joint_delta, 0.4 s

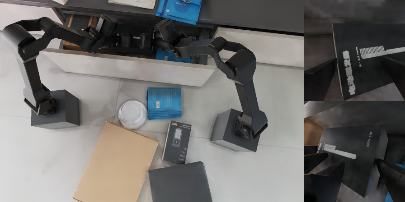R joints -29 135 79 16 -5 38, 379 25 138, 45 62 -65, 34 -79 -51, 52. L joints 42 117 50 18 -4 -27, 376 162 134, 58 -32 -75, -18 -95 26, 79. Camera -114 -33 970, 23 2 -97, 11 -99 1

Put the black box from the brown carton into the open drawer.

R494500501498490492499 L501456483472504497499
